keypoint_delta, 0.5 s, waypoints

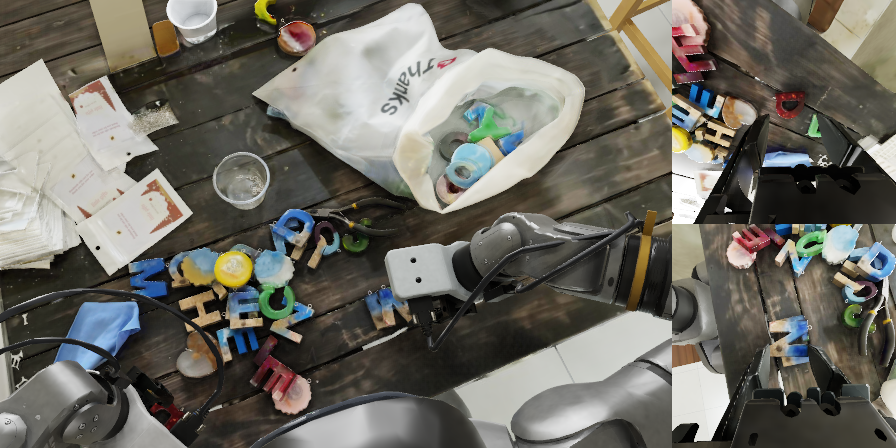R 87 654 124, -48 87 -15, -17 7 98, 40. L -199 641 -5, 8 99 -8, -64 -1 -77, 51. Camera 701, 0 95 32, 100 0 0

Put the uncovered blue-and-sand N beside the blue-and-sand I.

R546506533500502526508496445 L500500501500500499500500498
